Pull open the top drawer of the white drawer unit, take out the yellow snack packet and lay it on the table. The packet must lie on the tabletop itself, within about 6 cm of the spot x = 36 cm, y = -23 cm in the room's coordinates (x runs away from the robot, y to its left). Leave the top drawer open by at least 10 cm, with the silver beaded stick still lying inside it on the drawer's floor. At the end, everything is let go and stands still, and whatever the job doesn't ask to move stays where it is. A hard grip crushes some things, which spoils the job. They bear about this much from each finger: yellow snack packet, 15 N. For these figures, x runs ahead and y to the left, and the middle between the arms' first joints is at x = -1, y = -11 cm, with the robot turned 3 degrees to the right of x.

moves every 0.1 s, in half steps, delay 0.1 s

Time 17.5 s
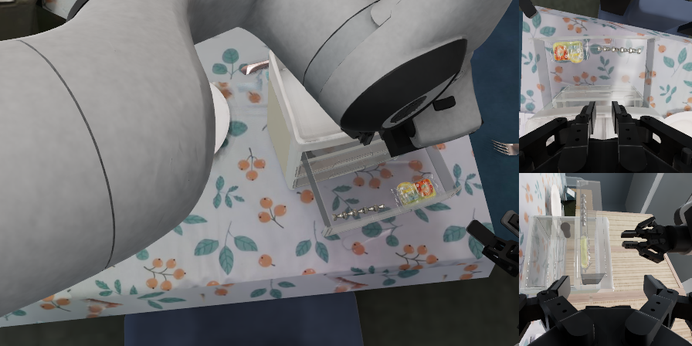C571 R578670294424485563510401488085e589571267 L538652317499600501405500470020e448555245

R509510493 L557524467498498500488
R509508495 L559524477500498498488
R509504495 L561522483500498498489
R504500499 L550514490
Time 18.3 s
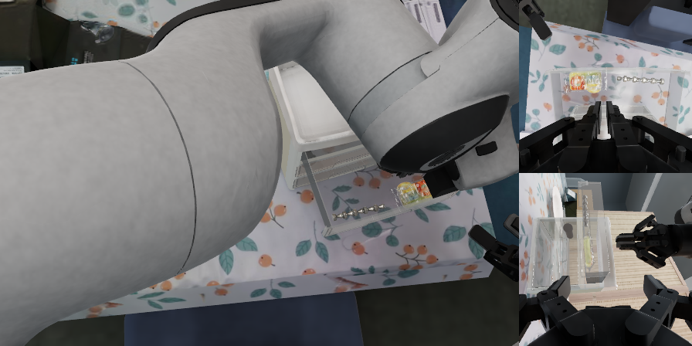C571 R580672293424486563511401491085e590573267 L549660309499600499405499468008e454558248

L526508499
L526506499
L526506499
L526504499
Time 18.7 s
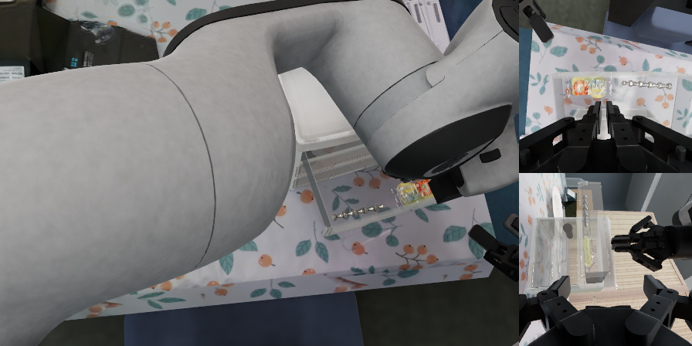C571 R580672293424486563511401491085e590573267 L551663308499600499405499468008e455559250

L524502501
L520498503
L518494504
L513490506
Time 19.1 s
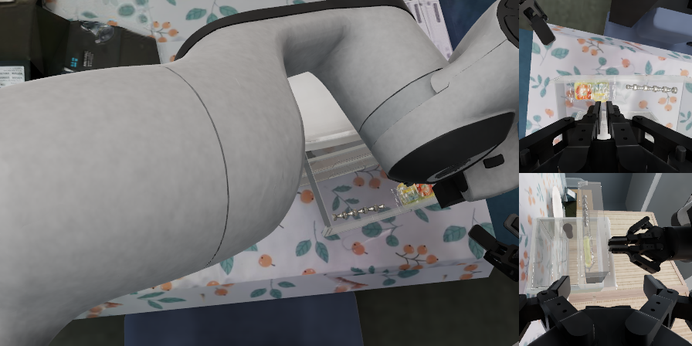C571 R580672293424486563511401491085e590573267 L552664307499600499405499468008e456560250

L513490506
L513490506
L512492503
L508494501
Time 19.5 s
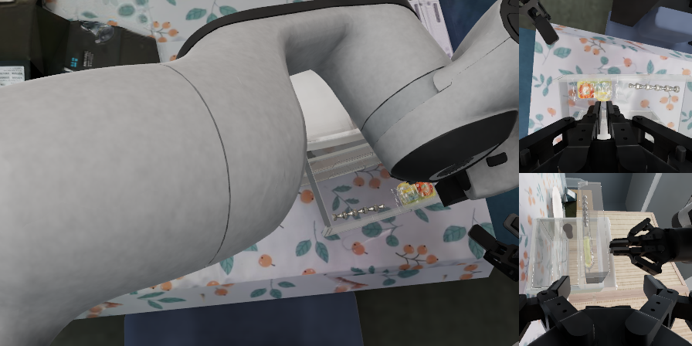C571 R579672294424486563511401491085e590573267 L554664308500600500405500468008e456560251

hold
hold
L496500499
L494500499
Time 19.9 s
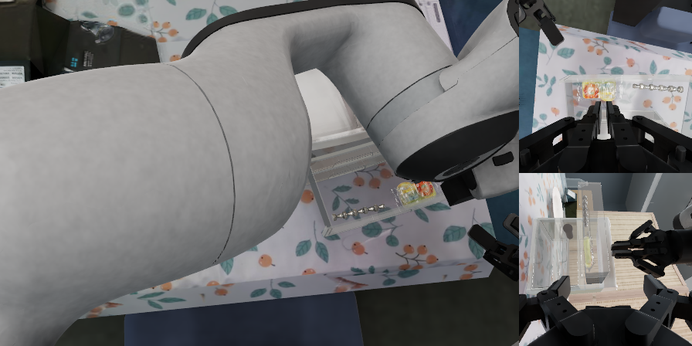C571 R579672294424486563511401491085e590573267 L555663308501600500405500468008e457561251

L494500499
L496498499
hold
hold
hold
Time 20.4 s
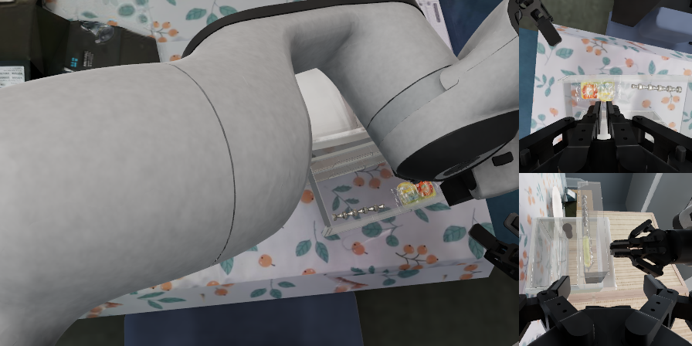C571 R579671294424486563511401491085e590572267 L554663308500600500405500468008e457561251

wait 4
L497516494
L497530490
L496540485
L498544486
L502542488
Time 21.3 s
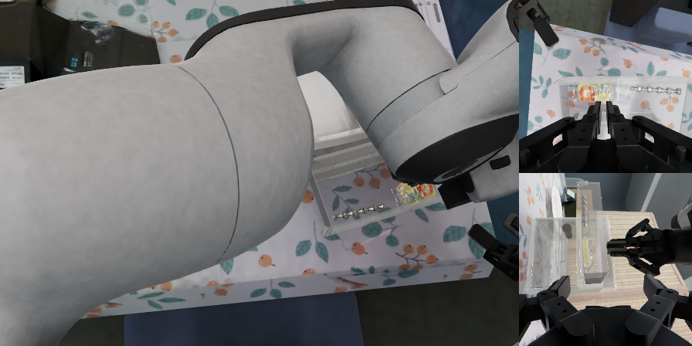C571 R579671294424486563511401491085e590572267 L554666307499600499405498468008e457561251

L503536492
L502532496
L502528496
L502528496
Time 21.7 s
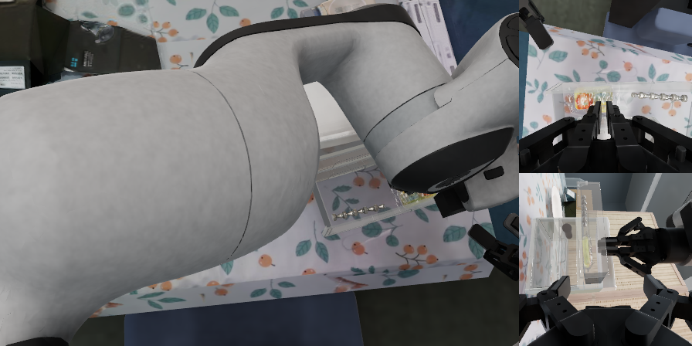C571 R579671294424486563511401491085e590572267 L554670306498600498405498468008e458562252

L501526494
L501522494
L501516496
L500512498
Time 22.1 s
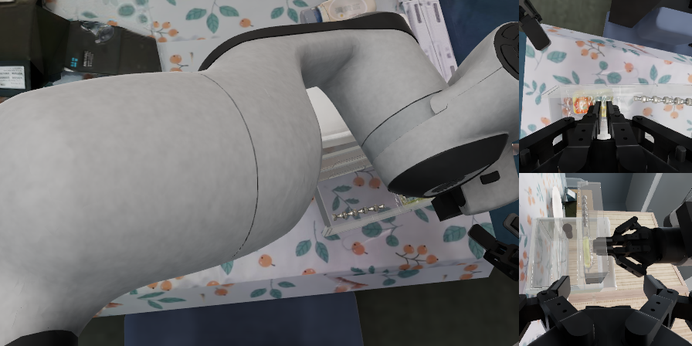C571 R579671294424486563511401491085e590572267 L554672305498600498405498468008e459563253

L500510498
L502508498
L502508498
L500508498
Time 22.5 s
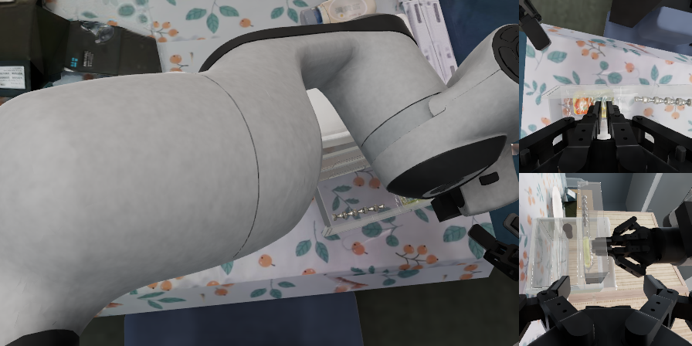C571 R579671294424486563511401491085e590572267 L554673305499600499405499468008e459563253

L498504498
hold
hold
L496498498
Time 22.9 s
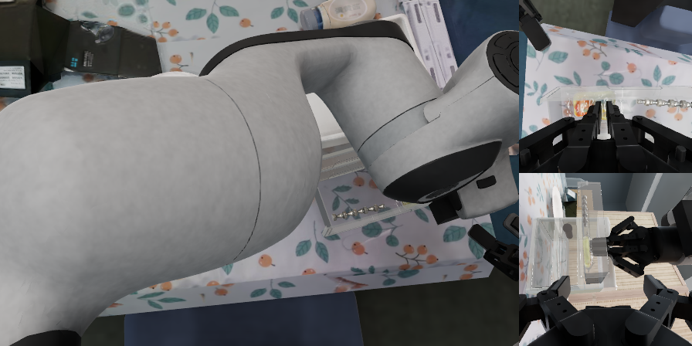C571 R579671294424486563511401491085e590572267 L555674305500600499405500468008e459563253

L496498498
L496498498
L496496498
L496496498
L496498499
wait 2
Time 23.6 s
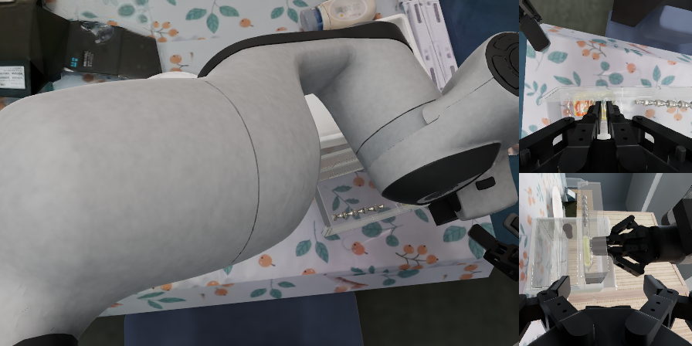C571 R579671294424486563511401491085e590572267 L554674305500600500405500468008e459563253

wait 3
L499500506500504500500
L499502510500508500500
L496502514500512500500
L494502517500516500500
L489502521498518500500
L483502522498518500500
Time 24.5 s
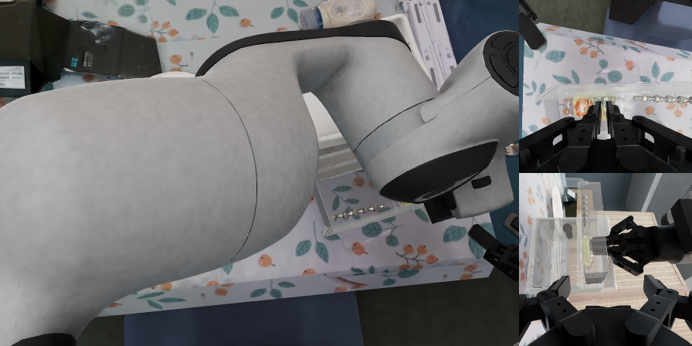C571 R579671294424486563511401491085e590572267 L553674306499600500404500472008e459562253

L475502519498514500500
L470502514498510500500
L463504505498508500500
L458504497498506498500
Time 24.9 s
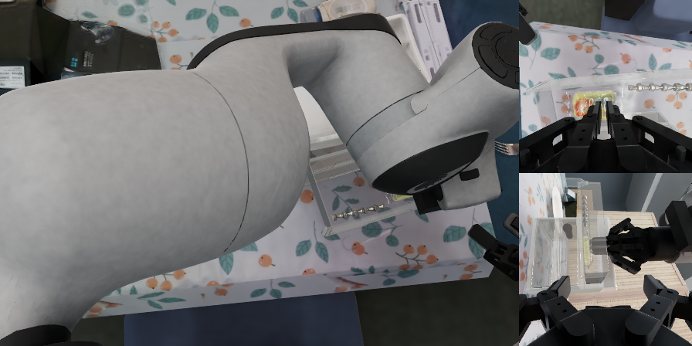C571 R579671294424486563511401491085e590572267 L551674308499600500403499476008e458562253

L459504493498506498500
L461504489
L471504488496504499500
L483504490496504498500
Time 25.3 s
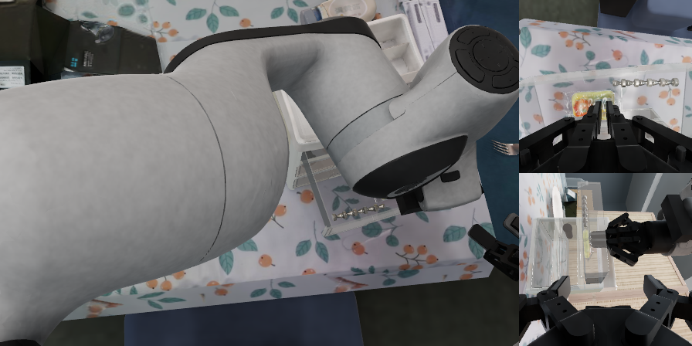C571 R579671294424486563511401491085e590572267 L546674308499600502403499477008e455560251

L495484493494504497500
L501464496494504497500
L508464499494504497540
L512468498494504497540
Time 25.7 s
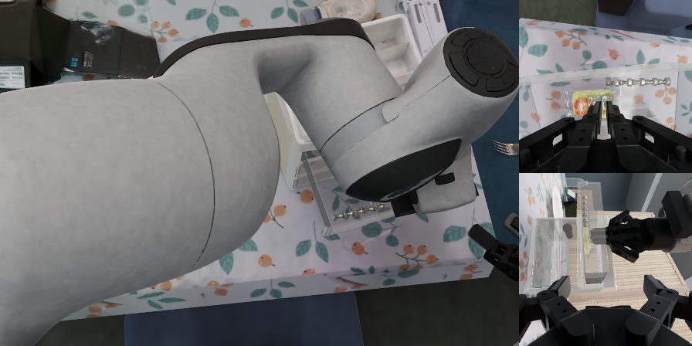C571 R579671294424486563511401491085e590572267 L544673308499600503403499477009e454559250

L520476499492504497540
L523484497490504499540
L521490495490504499531
L519494494490504499518
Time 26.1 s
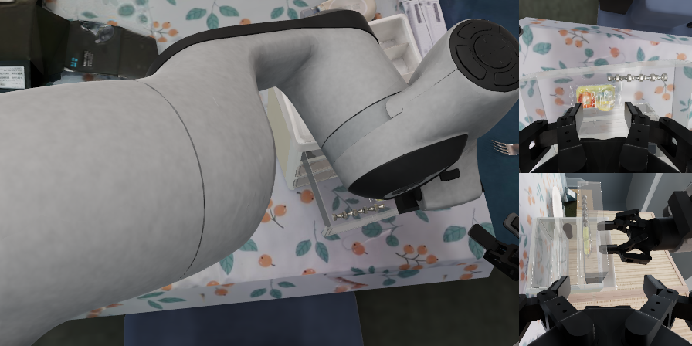C571 R579671294424486563511401491085e590572267 L545669309499600504403500477055e453558248

L517498494490504499505
L517498494490504499500
L517498494490504499500
L517500496490502499500
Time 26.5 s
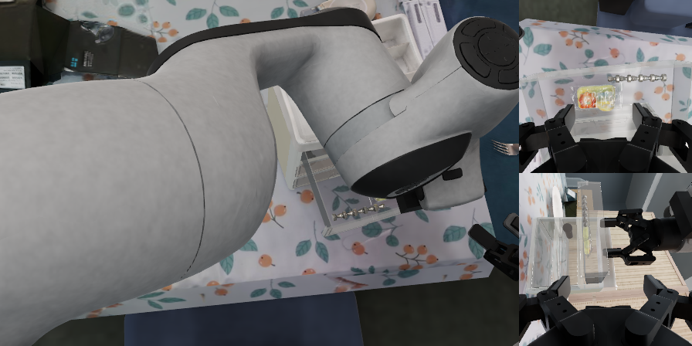C571 R579671294424486563511401491085e590572267 L545669308499600503402500478066e453558249

L514502502492502499500
L507506505
L503506504
L500504502
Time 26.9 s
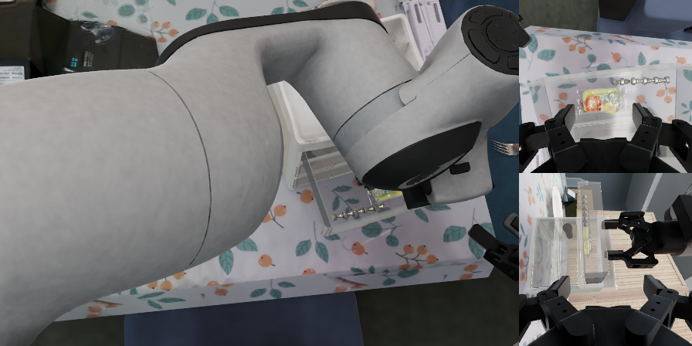C571 R579671294424486563511401491085e590572267 L547669308499600500402499479066e454559250

hold
L499496496
L499494496
L496496498
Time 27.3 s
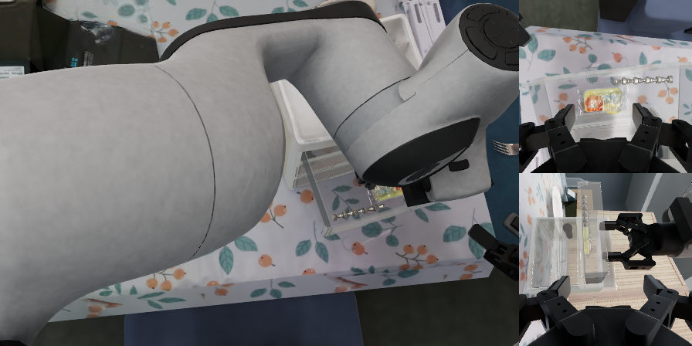C571 R579671294424486563511401491085e590572267 L548670308500600499402499479066e454560251

L496496499
L496496499
L496496499
L496496499
L496496499
L496496499
L496498499
L496500499
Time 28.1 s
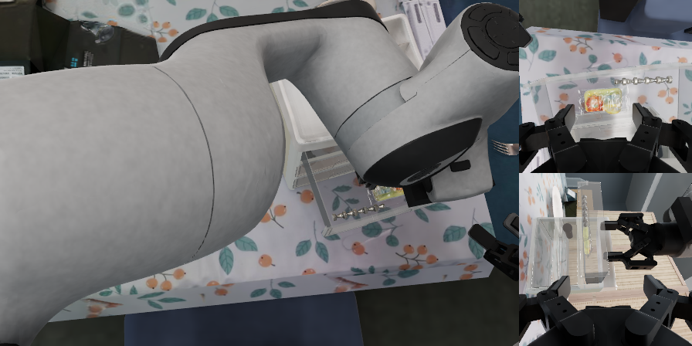C571 R579671294424486563511401491085e590572267 L548669308500600499402499479066e454559251

L496502499
L496502499
L496502499
L496512499502496500500
L498520500502494500500
L500528500502492500500
L504532502502492498500
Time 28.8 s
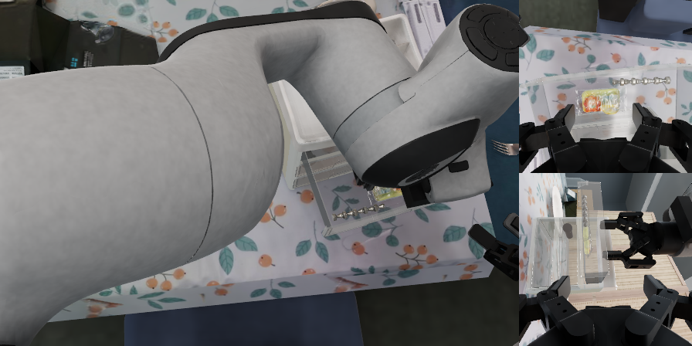C571 R579671294424486563511401491085e590572267 L547670308499600499402498478066e454559251

L510526503502494496500
L511528505502496496500
L513530506
L515532506
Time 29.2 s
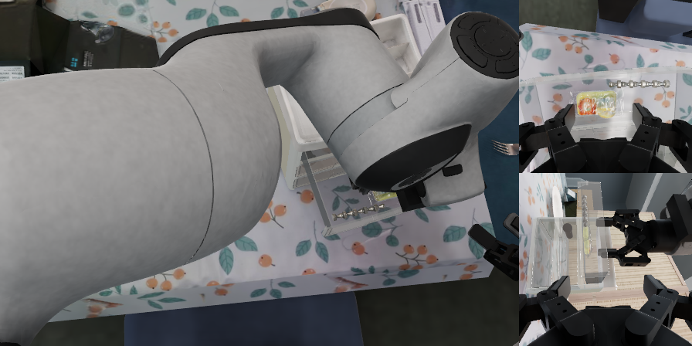C571 R579671294424486563511401491085e590572267 L545672307499600498403498476066e454559251

L517532506
L517532506
L517532506
L517528506
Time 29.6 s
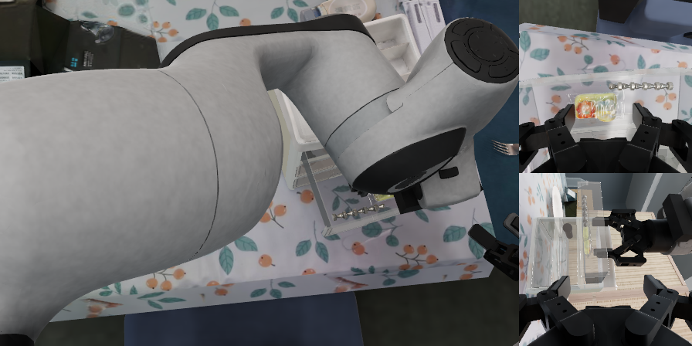C571 R579671294424486563511401491085e590572267 L545674307499600498403498476066e455560252

L515524508
L515518508
L515516508
L515514508
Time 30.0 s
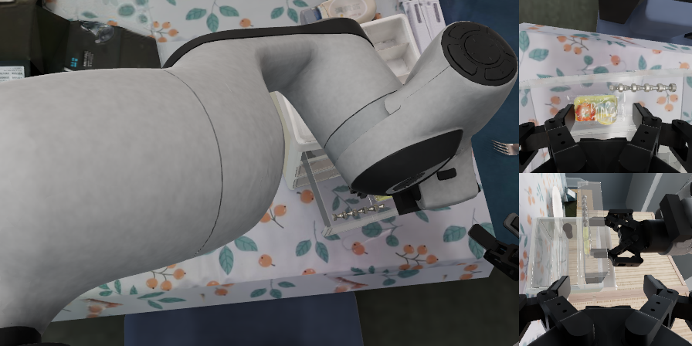C571 R579671294424486563511401491085e590572267 L546675307499600497403498475066e455560252

L515514508
L513514506
L509512505
L505508505
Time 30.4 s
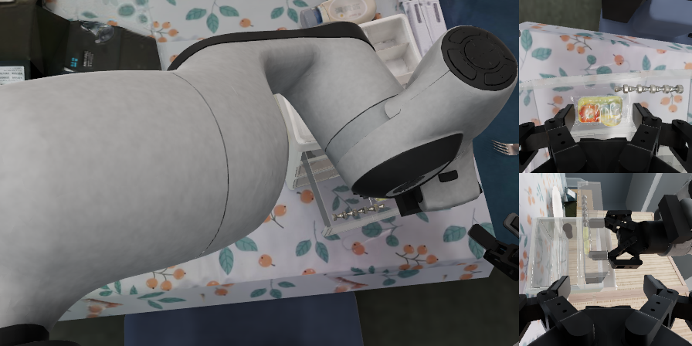C571 R579671294424486563511401491085e590572267 L547677307500600499403500475066e456561253

L503502506
L501496506
L501494506
L501494504
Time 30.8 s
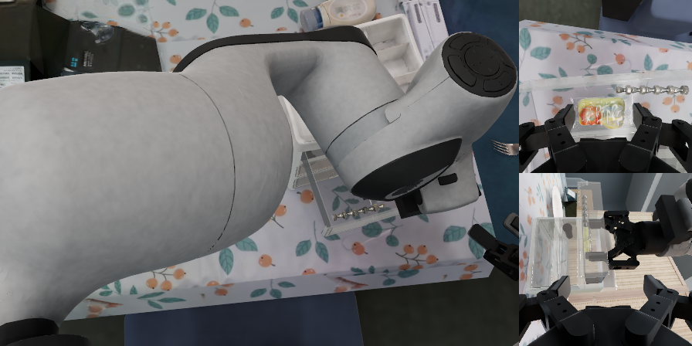C571 R579671294424486563511401491085e590572267 L547678308500600499403500475066e456562253

L502496502
hold
hold
hold
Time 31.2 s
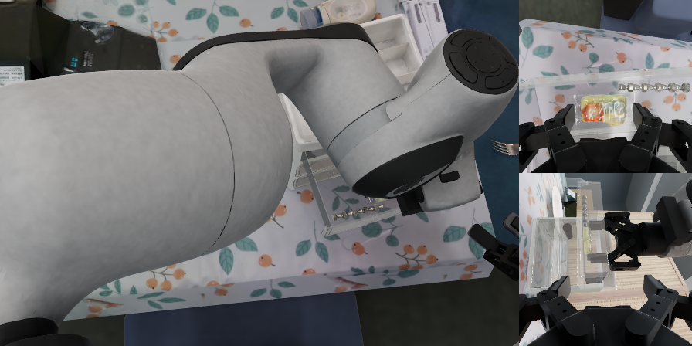C571 R579671294424486563511401491085e590572267 L548677308500600500403500475066e456562253

hold
L498500498500500502484
L498500498500500502484
L498500498500500502485
hold
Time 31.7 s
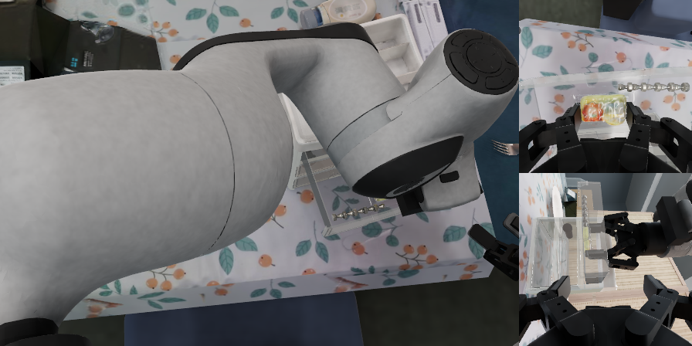C571 R579671294424486563511401491085e590572267 L547677308500600500403500475050e456562253

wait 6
L500492500
L500486500
L500462500
L500440500
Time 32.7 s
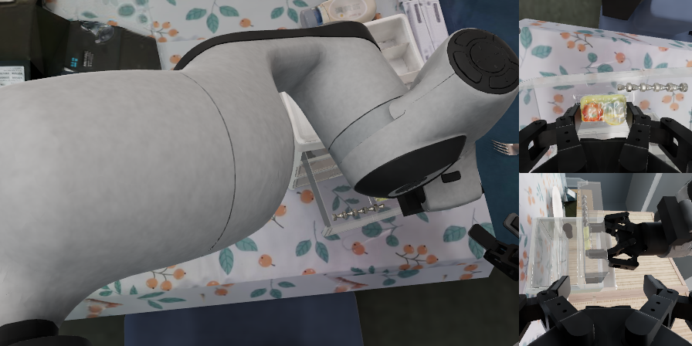C571 R579671294424486563511401491085e590572267 L547677308499600500403499475050e456561253

L498414498
L497394494
L495414489
L494442485
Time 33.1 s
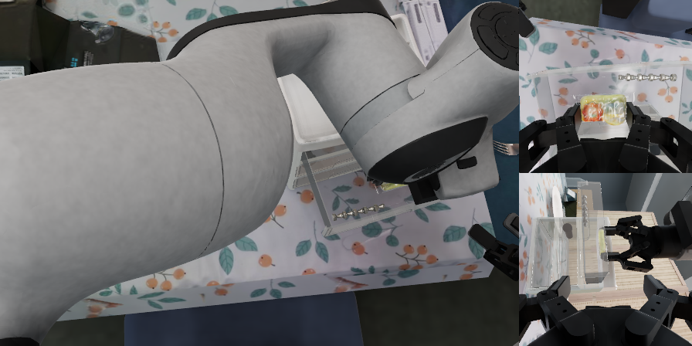C571 R579671294424486563511401491085e590572267 L548667310498600501403498475050e455560251

L494472483495500495500
L494492483493500495500
L494498483493500495500
L494498485493500495500
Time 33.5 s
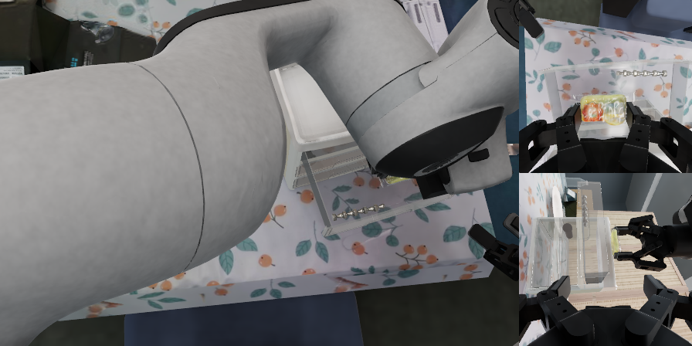C571 R579671294424486563511401491085e590572267 L548662310498600502403499474050e454558249

L491498489494502497500
L491498493
L491496495
L493494495
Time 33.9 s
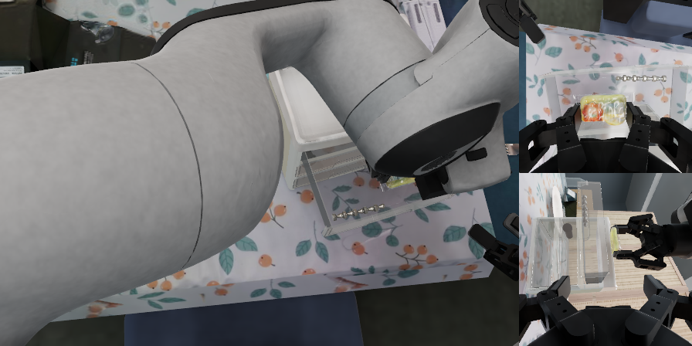C571 R579671294424486563511401491085e590572267 L548663309499600499403499474050e454558249

L494494497
L498494498
hold
hold
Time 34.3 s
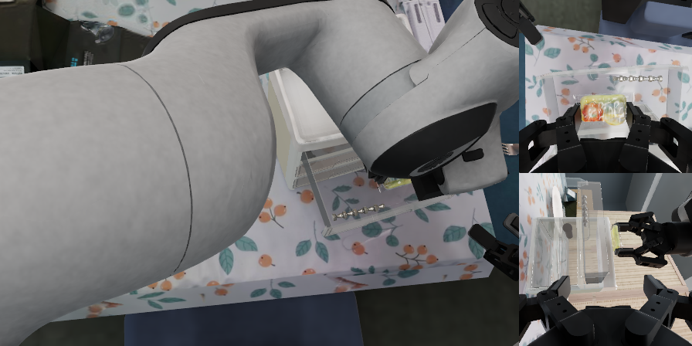C571 R579671294424486563511401491085e590572267 L547662308499600499403499475050e453558248

hold
L502504502
L502504502
L504502502
L504502502
L504502502
L504502502
L504502502
L504502502
L504502502
L504502502
L478488499504510499500
L454472496508520499500
L425472490512530498500
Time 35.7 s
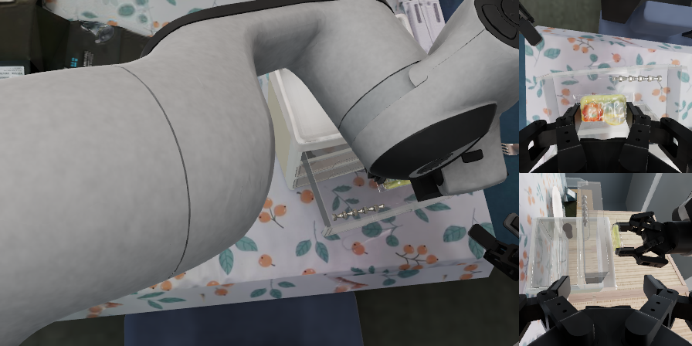C571 R579671294424486563511401491085e590572267 L547661308500600500403500477050e452557247

L399472483514536498500
L398478477514532498500
L391484472514534500500
L391488470516536500500
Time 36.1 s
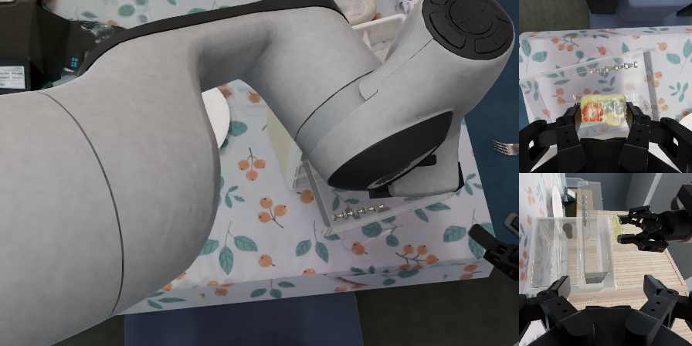C571 R579671294424486563511401491085e590572267 L537659308502600504400502494050e446552240

L401492473514534500500
L398492475516534498500
L394492477516536498500
L402490480516532498500
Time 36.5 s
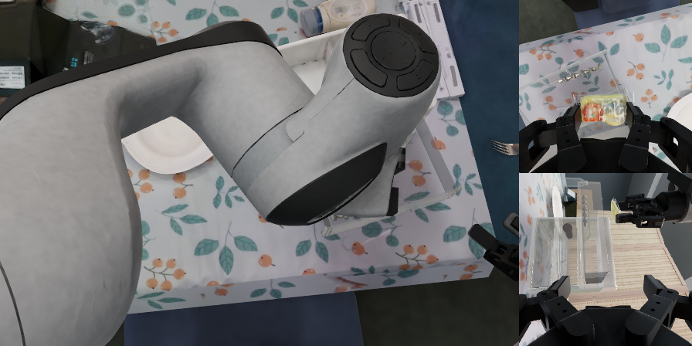C571 R579671294424486563511401491085e590572267 L524659306504599510401503512050e439548230

L396490479516534498500
L394488477516536498500
L404490478516534498500
L402496478516534498500
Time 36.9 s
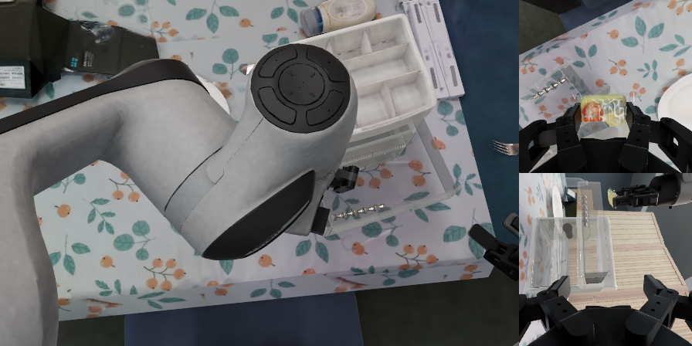C571 R579671294424486563511401491085e590572267 L511659304507599515405502530050e432547219

L402502476516538498500
L428504477512528498500
L448528483510522497500
L469552492508518497500
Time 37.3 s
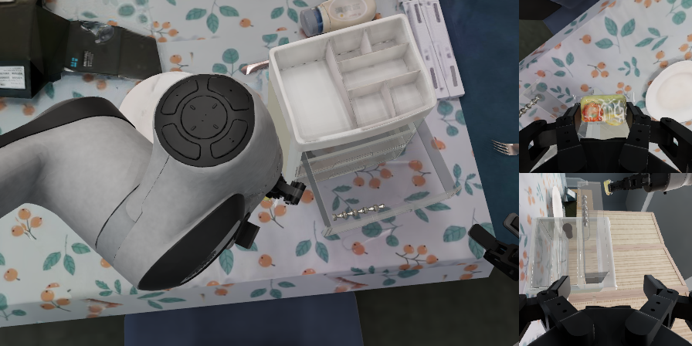C571 R579671294424486563511401491085e590572267 L498660304510597520410500544050e426547210

L485548494504514497500
L498566500500510498500
L511578509500506500500
L520588517
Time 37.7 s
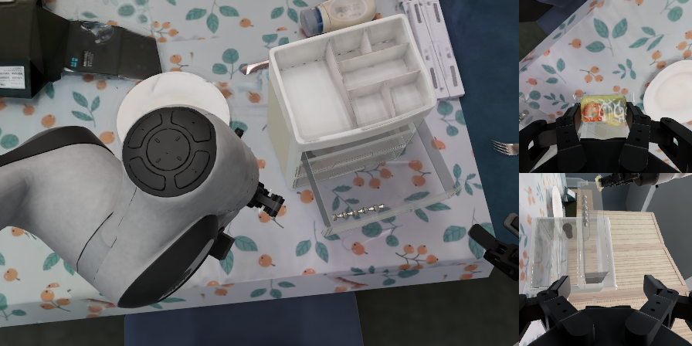C571 R579671294424486563511401491085e590572267 L494667304513596523413500549050e427547212

L522602521
L521608525
L523606527
L527604530
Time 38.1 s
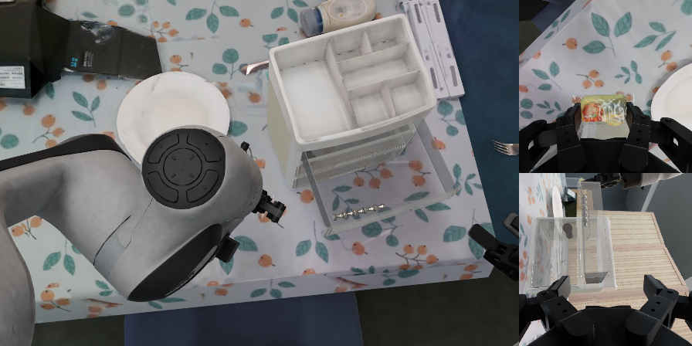C571 R579671294424486563511401491085e590572267 L495680305513596523414499550050e433547225

L530602532
L530598534
L526592534
L524584533
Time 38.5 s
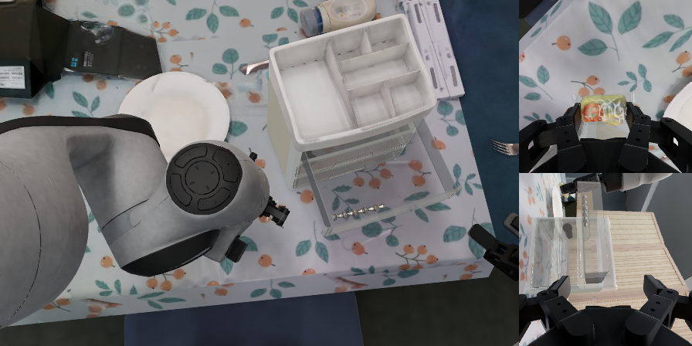C571 R579671294424486563511401491085e590572267 L497694308512596523414499550050e439551241

L523572525
L524558521
L522546517
L518536516
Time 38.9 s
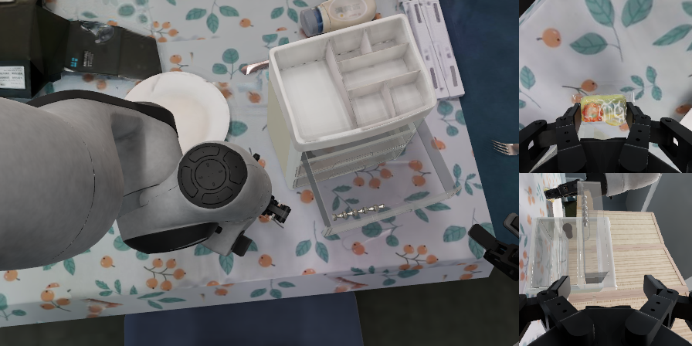C571 R579671294424486563511401491085e590572267 L499704311513597522413500550050e444556252

L516528514
L513522512
L511522509
L511522509
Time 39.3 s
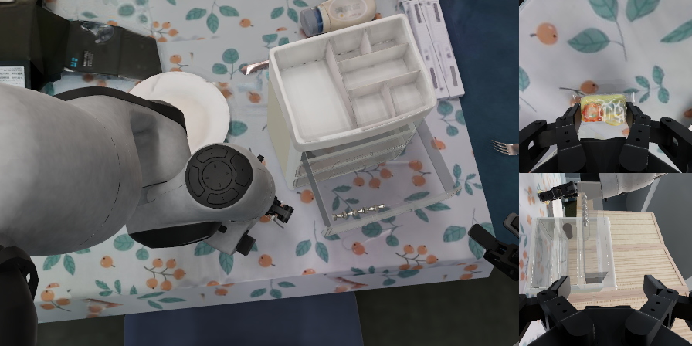C571 R579671294424486563511401491085e590572267 L500707312513597522413500550050e448559255

L509520507
L509520507
L509518507
L509516507
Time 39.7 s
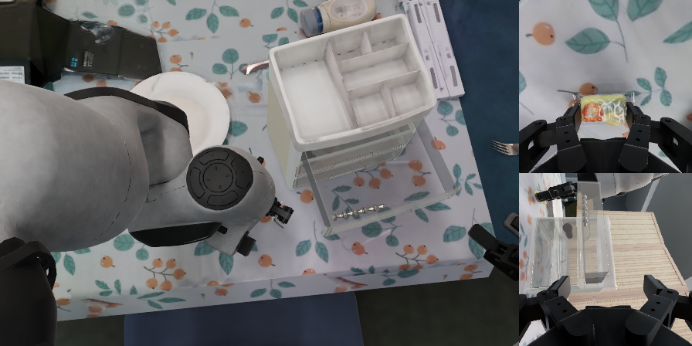C571 R579671294424486563511401491085e590572267 L500709312513597522413500550050e449560256

L509512507
L509510507
L509508507
L509506507
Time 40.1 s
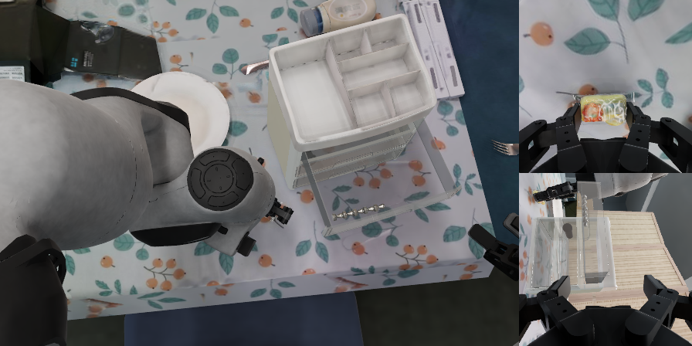C571 R579671294424486563511401491085e590572267 L500710312513597522413500550050e450561256

L509506505
L507506505
L504504502
hold
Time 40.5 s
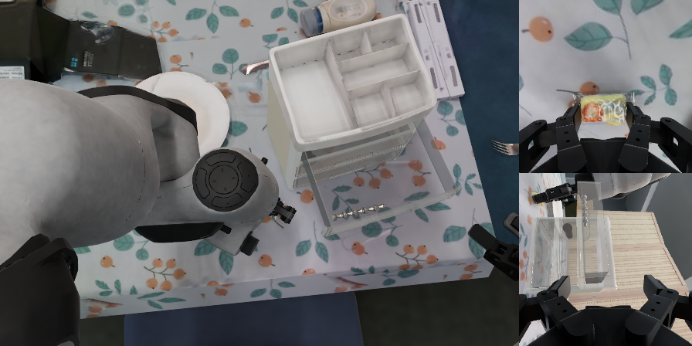C571 R579671294424486563511401491085e590572267 L501711313512597523414499550050e452561257

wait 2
L498496500
L498496498
L498496498
L498496498
L498496498
L498496498
L498496498
L498496498
L498496498
L498496498
L498496498
L498496498
L498498498
hold
L498498498
L496500498
L496500498498500500516
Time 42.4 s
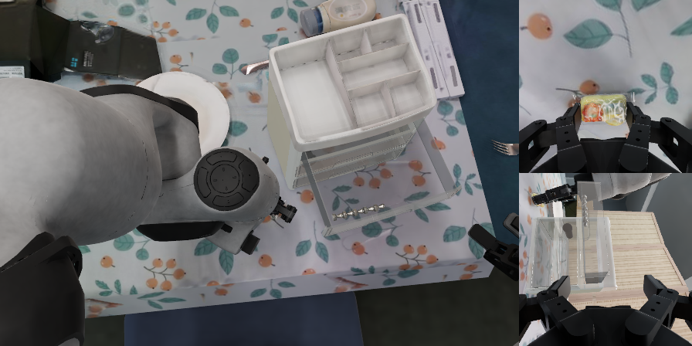C571 R579671294424486563511401491085e590572267 L501711313513597523414499550050e452562257

L496500498498500500516
L498500498498500500515
hold
hold
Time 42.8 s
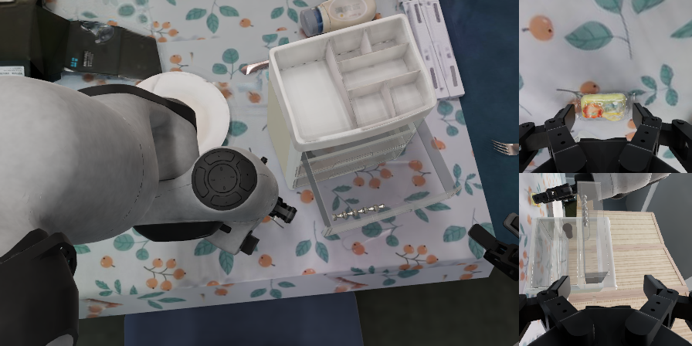C571 R579671294424486563511401491085e590572267 L501711313513597522413500550066e451562257

hold
hold
hold
hold
